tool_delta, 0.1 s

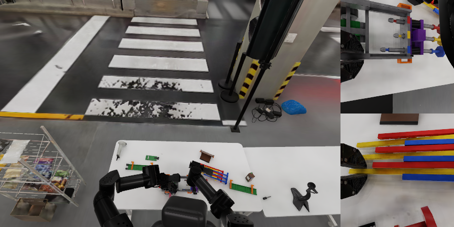R 248 1378 665, 8 94 34, -34 35 -88, 10. L 78 1311 476, 51 86 -1, -2 0 -100, 12. Camera 1398, 2 72 69, 100 -3 0

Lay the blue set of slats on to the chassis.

R500500500500500500490 L500500500500500500488
